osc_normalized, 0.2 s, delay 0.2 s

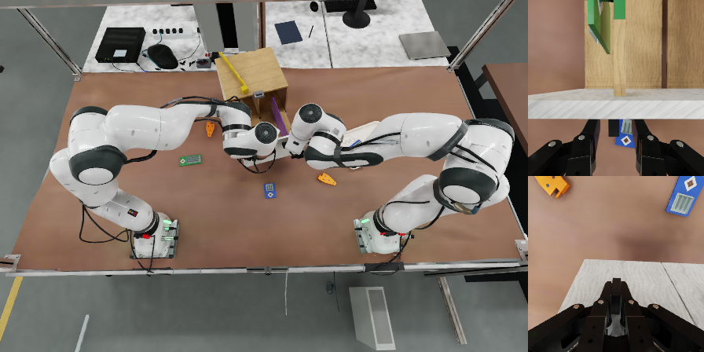R 309 -131 219, 24 5 -97, -31 95 -3, 12. L 258 30 217, 28 10 -95, 27 -96 -2, 36. Camera -274 -8 1192, 41 1 -91, -1 -100 -2

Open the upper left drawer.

[0.087, 0.021, -0.010, -0.043, 0.000, 0.043, 0.92, -0.008, -0.001, 0.018, 0.000, 0.000, 0.000, 0.18]
